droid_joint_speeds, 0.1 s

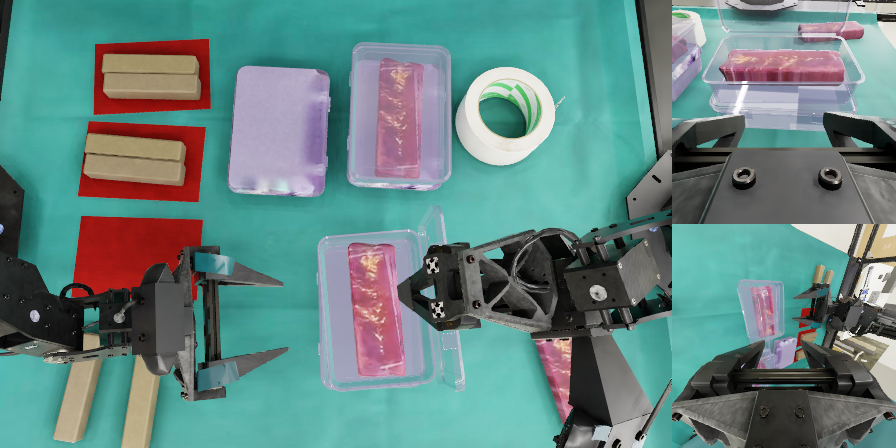R joints 17 -14 30 -13 41 -69, -95 -89 208, -5 57 -82, -7 82 57, 63. L joints -31 16 53 -42 -53 14, -107 59 72, 8 -94 -34, -100 -9 1, 64. Camera -134 10 680, 21 -3 -98, 0 -100 3

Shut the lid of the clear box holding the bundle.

[-0.03, 0.15, -0.11, 0.02, -0.04, -0.03, 0.03, 0.00, 0.00, 0.00, 0.00, 0.00, 0.00, 0.00]
